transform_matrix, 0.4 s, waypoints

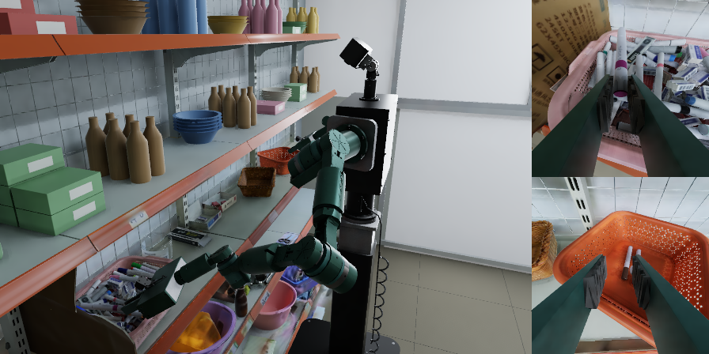R 458 -719 136, 82 -4 -57, -2 -100 3, 28. L 413 746 117, 79 26 -56, 31 -95 1, 15. Camera -225 1396 779, 35 -87 -34, -93 -37 0
right matrix: 0.569 -0.024 0.822 0.458 0.013 -0.999 -0.038 -0.719 0.822 0.033 -0.568 0.136; gripper: 0.028
left matrix: 0.527 0.314 0.790 0.413 0.179 -0.949 0.258 0.746 0.831 0.005 -0.557 0.117; gripper: 0.015

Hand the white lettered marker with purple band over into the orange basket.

right matrix: 0.483 0.308 0.820 0.458 0.291 -0.940 0.181 -0.601 0.826 0.151 -0.543 0.139
left matrix: 0.540 0.032 0.841 0.418 -0.056 -0.996 0.074 0.654 0.840 -0.087 -0.535 0.136; gripper: 0.000
